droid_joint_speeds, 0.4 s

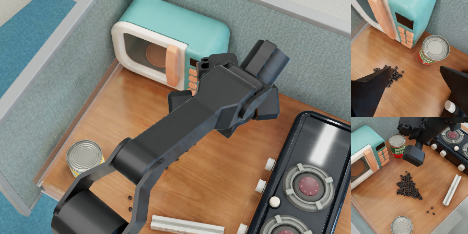R joints -10 108 88 -45 -23 -41, 451 -14 121, 44 32 -84, 58 -81 -1, 86. Camera 11 -173 853, 45 25 -86, 49 -87 0

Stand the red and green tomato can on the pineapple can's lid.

[-0.07, 0.49, 0.61, -0.16, 0.00, -0.08, 0.00]
